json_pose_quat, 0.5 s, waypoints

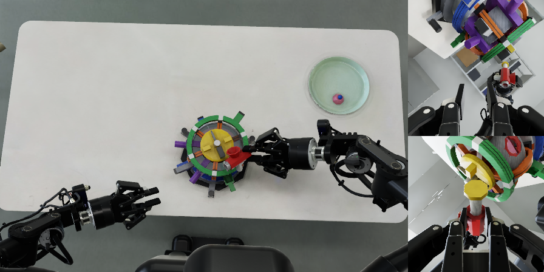R 339 -73 254, 5 86 -51, -70 -34 -63, 27. L 226 160 195, 35 -90 -26, 77 12 63, 30. Camera 140 29 1358, 21 1 -98, 5 -100 0
{"right": {"position": [0.339, -0.073, 0.254], "rotation": [0.466, -0.801, 0.337, 0.167], "gripper": 0.027}, "left": {"position": [0.226, 0.160, 0.195], "rotation": [0.591, 0.647, 0.459, -0.146], "gripper": 0.030}}

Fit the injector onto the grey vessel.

{"right": {"position": [0.350, -0.150, 0.251], "rotation": [0.394, -0.779, 0.455, 0.175], "gripper": 0.000}, "left": {"position": [0.211, 0.166, 0.167], "rotation": [0.523, 0.607, 0.569, -0.183]}}
